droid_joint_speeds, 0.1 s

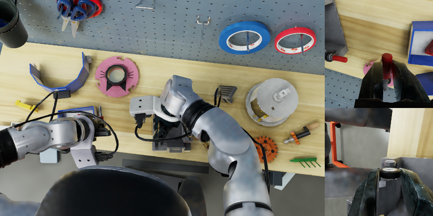R joints -74 -9 79 49 20 35 74, 205 8 81, -52 26 -82, 85 12 -51, 23. L joints -36 74 -62 -22 56 -13 -42, 208 148 107, 30 -19 -93, -15 96 -25, 11. Camera 105 -19 811, 23 3 -97, 14 -99 0

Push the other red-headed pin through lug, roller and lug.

[-0.03, 0.00, 0.07, 0.03, 0.07, -0.02, -0.03, 1.00, -0.40, -0.07, -0.23, -0.16, 0.78, -0.95, -0.06, 1.00]
